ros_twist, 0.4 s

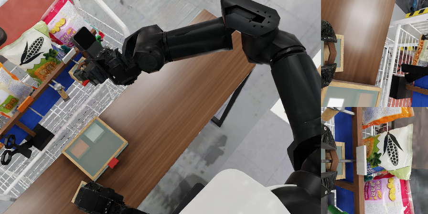R 676 -159 207, 72 9 -69, 11 -99 -1, 37. L 420 126 68, 68 22 -70, 31 -95 0, 36. Camera 169 43 1054, 24 -29 -93, -76 -65 0

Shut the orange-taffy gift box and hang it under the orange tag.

right_twist: {linear: {x: 0.000, y: -0.001, z: -0.001}, angular: {x: 0.00, y: 0.00, z: 0.00}}
right_gripper: {position: 0.000}
left_twist: {linear: {x: -0.001, y: 0.041, z: 0.001}, angular: {x: 0.00, y: 0.01, z: -0.31}}
left_gripper: {position: 0.000}
